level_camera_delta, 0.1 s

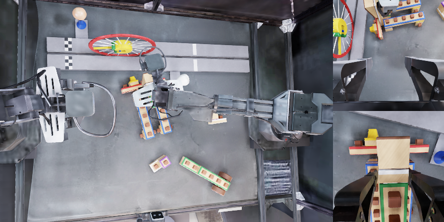R 162 785 119, -5 97 25, 96 -2 28, 41. L -44 623 61, 57 81 14, 12 9 -99, 49. Camera 870, 27 96 7, 96 -27 0

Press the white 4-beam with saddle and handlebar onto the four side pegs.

R500496499500500500501 L500500500500500500501
